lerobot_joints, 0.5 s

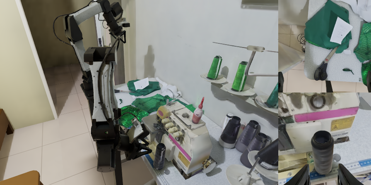R joints -114 95 33 -46 -60 -111, 68 -426 140, 86 -21 -47, -24 -97 0, 35. L joints 14 78 98 -84 7 11, 278 269 396, 45 -1 -89, 2 -100 2, 98. Camera -180 -806 659, 42 75 -51, 87 -49 0
{"right_j1.pos": -114.3, "right_j2.pos": 95.0, "right_j3.pos": 32.5, "right_j4.pos": -46.3, "right_j5.pos": -60.3, "right_j6.pos": -111.4, "right_grip.pos": 36, "left_j1.pos": 13.8, "left_j2.pos": 78.0, "left_j3.pos": 98.0, "left_j4.pos": -84.1, "left_j5.pos": 6.6, "left_j6.pos": 10.8, "left_grip.pos": 100}

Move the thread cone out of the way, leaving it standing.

{"right_j1.pos": -108.4, "right_j2.pos": 95.2, "right_j3.pos": 28.7, "right_j4.pos": -32.5, "right_j5.pos": -61.1, "right_j6.pos": -100.4, "right_grip.pos": 65, "left_j1.pos": 13.8, "left_j2.pos": 78.0, "left_j3.pos": 98.0, "left_j4.pos": -84.1, "left_j5.pos": 6.6, "left_j6.pos": 10.8, "left_grip.pos": 100}
